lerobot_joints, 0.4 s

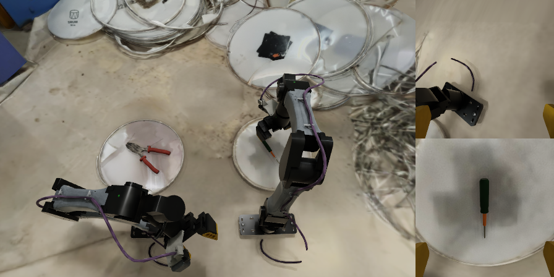R joints -8 101 84 -75 0 -34, 312 -234 137, -2 0 -100, 44 -90 -1, 92. L joints -101 19 42 -60 19 56, -81 46 227, -46 -68 -57, -41 73 -54, 93. Camera -139 38 966, 46 -2 -89, -3 -100 1
{"right_j1.pos": -8.0, "right_j2.pos": 100.9, "right_j3.pos": 84.0, "right_j4.pos": -74.6, "right_j5.pos": -0.2, "right_j6.pos": -34.0, "right_grip.pos": 99, "left_j1.pos": -100.7, "left_j2.pos": 19.2, "left_j3.pos": 41.7, "left_j4.pos": -59.8, "left_j5.pos": 18.8, "left_j6.pos": 55.5, "left_grip.pos": 100}

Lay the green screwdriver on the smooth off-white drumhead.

{"right_j1.pos": -8.1, "right_j2.pos": 98.8, "right_j3.pos": 84.7, "right_j4.pos": -75.9, "right_j5.pos": -0.4, "right_j6.pos": -35.1, "right_grip.pos": 100, "left_j1.pos": -100.7, "left_j2.pos": 19.2, "left_j3.pos": 41.7, "left_j4.pos": -59.8, "left_j5.pos": 18.8, "left_j6.pos": 55.5, "left_grip.pos": 100}
